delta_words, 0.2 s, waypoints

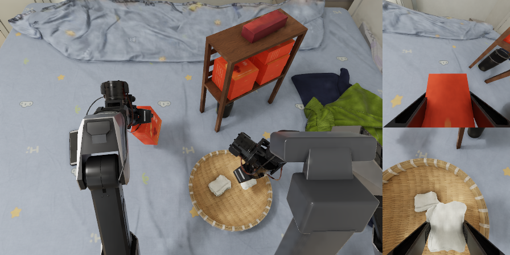R 196 759 298, -9 99 13, 90 2 43, 42. L -149 699 489, 27 77 58, 96 -22 -16, 49. Camera 876, 2 85 53, 100 -2 0

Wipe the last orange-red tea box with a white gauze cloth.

R right 5 up 45 away 10 tipaway 9 cw 11 tipleft 12 close 42 L right 90 up 30 near 10 tipaway 8 cw 7 tipright 15 close 43
